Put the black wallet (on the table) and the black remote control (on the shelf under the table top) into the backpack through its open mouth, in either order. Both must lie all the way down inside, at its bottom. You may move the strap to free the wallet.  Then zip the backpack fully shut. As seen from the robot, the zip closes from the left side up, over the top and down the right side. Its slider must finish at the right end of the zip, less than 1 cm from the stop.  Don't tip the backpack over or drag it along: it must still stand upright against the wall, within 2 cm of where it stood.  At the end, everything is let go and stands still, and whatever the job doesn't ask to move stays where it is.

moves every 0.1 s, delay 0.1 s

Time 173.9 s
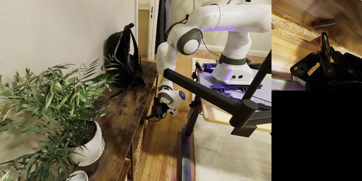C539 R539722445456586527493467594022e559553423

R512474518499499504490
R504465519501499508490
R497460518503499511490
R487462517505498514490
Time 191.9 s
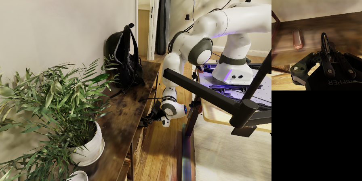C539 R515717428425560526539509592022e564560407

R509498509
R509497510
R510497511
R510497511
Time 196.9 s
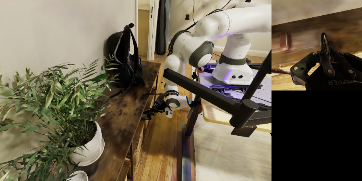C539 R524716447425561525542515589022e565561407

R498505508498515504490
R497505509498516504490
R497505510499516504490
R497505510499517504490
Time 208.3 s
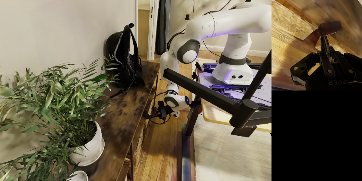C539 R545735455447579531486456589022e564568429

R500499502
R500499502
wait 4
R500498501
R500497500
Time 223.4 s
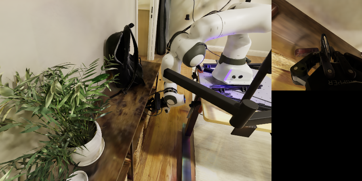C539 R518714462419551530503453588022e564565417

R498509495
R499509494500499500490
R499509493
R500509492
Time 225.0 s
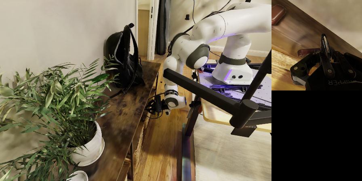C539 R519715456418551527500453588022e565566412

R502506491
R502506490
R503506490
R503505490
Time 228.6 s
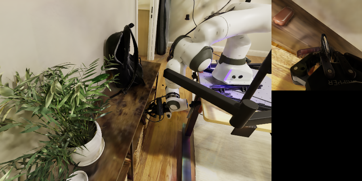C539 R520717449417551524498454589022e567567408

R503499498
R502499503499500499490
R501498507497502499490
R501498511492505499490
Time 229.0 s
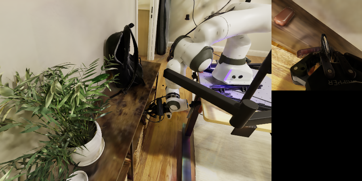C539 R520717448417551524498454589022e567567408

R502497513488507499490
R502498513485509499490e492489510
R501497511483510499490e491487510
R500496508483511499490
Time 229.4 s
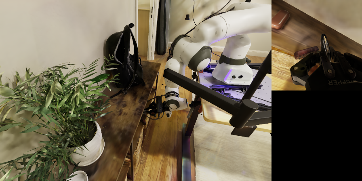C539 R520717453419552526507465594022e567567410

R500495505482510499490
R501495505482511500490
R502495506481511500490e491486511
R504496506482511500490e492488508
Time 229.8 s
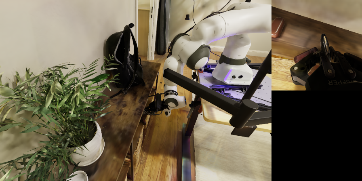C539 R519717455420554525519482597022e566566412

R505496503483510500490
R504496500486507500490
R504496499489506500490
R504495499493503499490e496491500
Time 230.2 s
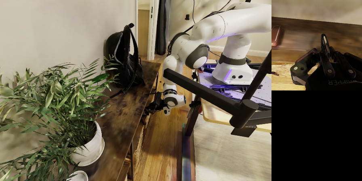C539 R520717457421556525528496596022e565566413

R504495497495502498490e496491499
R503495496497500498490
R503495496498499498490
R503495496499499497490
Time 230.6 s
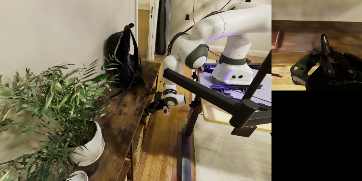C539 R520717457421556525530499595022e565566413

R503495496499499497490
R502496497
R501496498
R500498499
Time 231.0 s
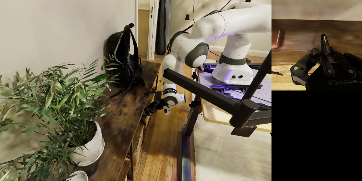C539 R520716456422558524529499596022e564564413

hold
hold
hold
hold
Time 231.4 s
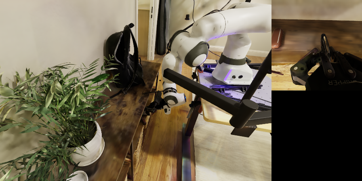C539 R521716456422558524529499596022e564563413

R500502500498500502490
R500502499497500503490
R501503499497500503490
R501503500497500504490e506509493
R501503500497500504490e507511492
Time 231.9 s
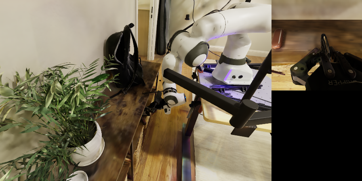C539 R521716456422559523530502595022e564563413

R501503500497500505490
R499502498498499504490
R497502497499499504490
R496501497500499503490e507509491
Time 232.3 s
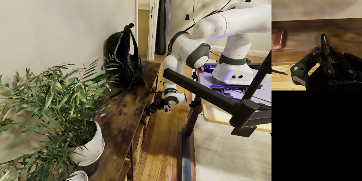C539 R521716455422558521530505595022e565564411

R494501497500499503490e507509490
R494501497500499503490
R495502497
R496503497
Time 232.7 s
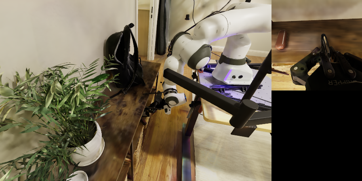C539 R520716454421558519528507596022e565564409

R496504498
R495504499501500502490
R495504498e507509493
R494504498e507509492
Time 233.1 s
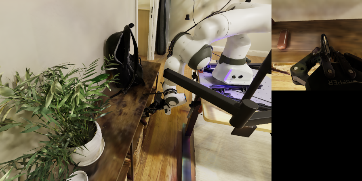C539 R520716452420558518527507596022e566564408

R494504497
R495505497
R495505497501501502490
R495505498
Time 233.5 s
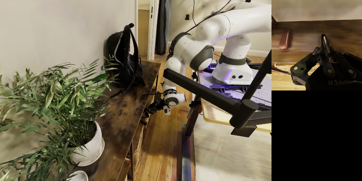C539 R519715451420557517526507596022e566564406

R495505499
R495505499501501501490
R496506499
R496506498
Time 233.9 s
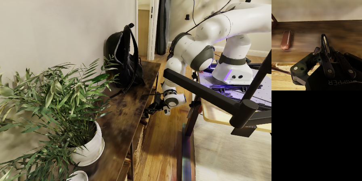C539 R518715449420557517525507597022e567564406

R495505497502500501490
R495505497
R495505497
R496505498
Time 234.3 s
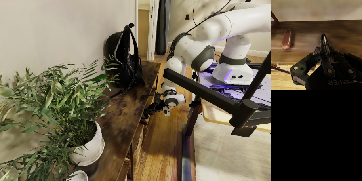C539 R517716448420557516524508597022e567564405

R497505500e506509496
R497505502
R498505503
R498505503
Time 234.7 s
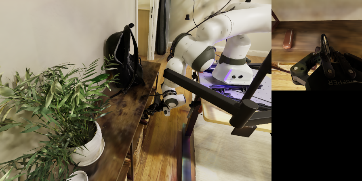C539 R517716447420558515524507597022e567564404

R498505503
R498505503
R498504502
R499503501
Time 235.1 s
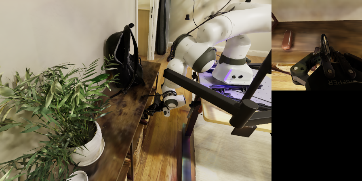C539 R517717447419557517525507597022e568566404

hold
hold
hold
hold
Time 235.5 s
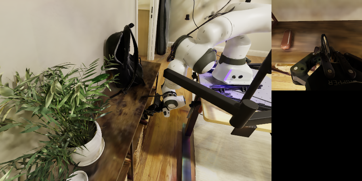C539 R516717447419556517525506597022e569567404

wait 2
R501498503
R502496506501502500490
R504495510501504499490
R506493513502505499490
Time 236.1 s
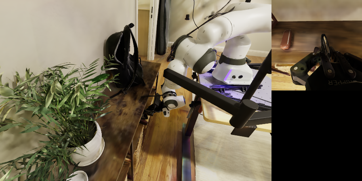C539 R516717448419556519526505596022e569567404

R507491514502506498490
R508489515503506498490
R512482511502506496490
R515476507500506494490
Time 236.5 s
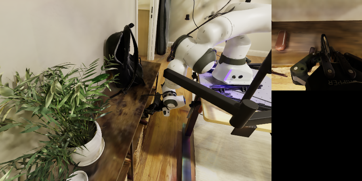C539 R518717452421557523530503595022e568566404

R520467503499506491490
R523460500498506489490
R527449497497506485490
R531441495495505482490
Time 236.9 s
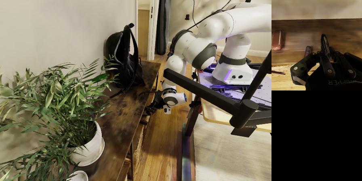C539 R522712454427563528536500593022e566558402

R536430493493505480490
R540420493492506479490
R533435494493505485490
R535432490493505486490e496414512
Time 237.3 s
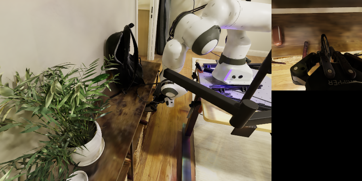C539 R530698454442576529540495592022e562539401

R540432487493504486490e498410529
R546428483492504485490
R547423480493504486490
R533437484494502491490e510420537
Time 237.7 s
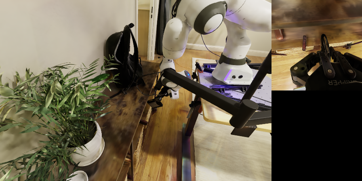C539 R542680451458586529545492589022e562517404

R530435479495501494490
R531433474495501495490
R526426468497501498490e537417519
R518419463498501502490e548412516
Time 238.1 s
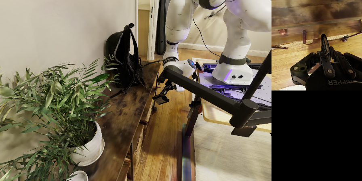C539 R549665447465590528547491588022e566498409

R510434470498500503490
R499433471499500507490
R490432472501500511490
R478430470504502516490
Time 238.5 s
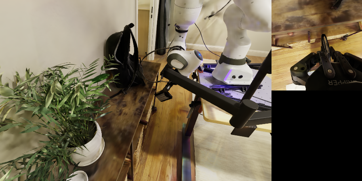C539 R548650439463589528549493587022e575483411

R469429467506502520490
R464440471508502521490e546460497
R464453477509503520490e532474497
R468465487509503517490
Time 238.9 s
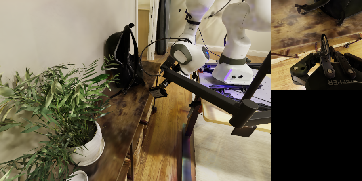C539 R537634428449579534553498585022e586472407

R466478491510503515490
R462487491511503514490
R456493488511502515490
R466499490509501511490
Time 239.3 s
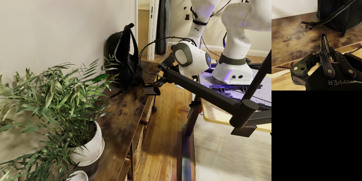C539 R526627424440568542557499582022e589471405

R466507490509501510490
R464511491509502510490
R461512491509502511490
R457514488509502512490
